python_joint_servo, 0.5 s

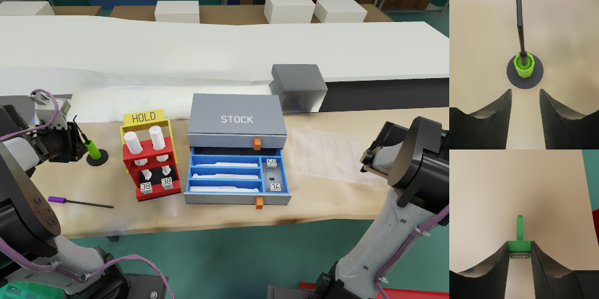R joints -27 118 60 23 48 27, 369 -546 35, 16 -91 -39, -99 -17 0, 23. L joints 43 84 47 -4 33 26, 327 427 108, 83 3 -56, 3 -100 -1, 31. Camera -69 -6 628, 64 3 -77, 7 -100 2
right.servo_j([-0.476, 2.066, 1.053, 0.401, 0.831, 0.477])
right.gripper.move(0.023)
left.servo_j([0.748, 1.473, 0.826, -0.076, 0.576, 0.461])
left.gripper.move(0.031)

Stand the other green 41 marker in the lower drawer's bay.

right.servo_j([-0.400, 1.892, 1.149, 0.031, 0.697, 0.635])
right.gripper.move(0.000)
left.gripper.move(0.032)
